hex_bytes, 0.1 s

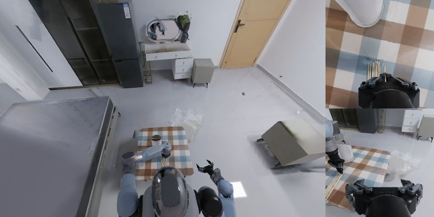R 320 1162 374, -27 58 77, 94 1 33, 103. L 0 1370 483, -1 100 -1, 97 1 22, 5. Camera 1412, -2 75 66, 100 3 0

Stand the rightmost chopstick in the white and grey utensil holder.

8008008008008008000007EF7F975D800800800FFF
